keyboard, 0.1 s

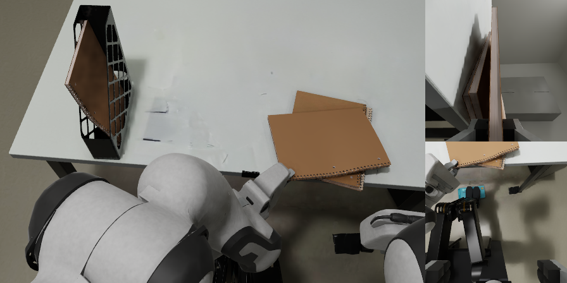R 306 568 156, 0 100 3, 99 0 -14, 77. L 187 851 419, 76 3 64, 4 -100 0, 12. Camera 887, 0 85 52, 100 0 0

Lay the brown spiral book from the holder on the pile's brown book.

L> f2 z23
